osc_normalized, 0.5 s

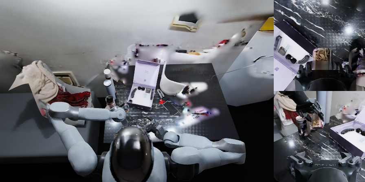R 349 -48 121, 61 61 -51, 71 -71 0, 100. L 476 103 127, 57 -6 -82, -38 87 -33, 57. Camera -84 -23 1309, 52 1 -85, 0 -100 -2

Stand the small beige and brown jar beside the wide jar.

[0.000, 0.000, 0.000, 0.000, 0.000, 0.000, -0.98, -0.234, 0.194, -0.027, 0.155, -0.272, -0.156, 0.69]
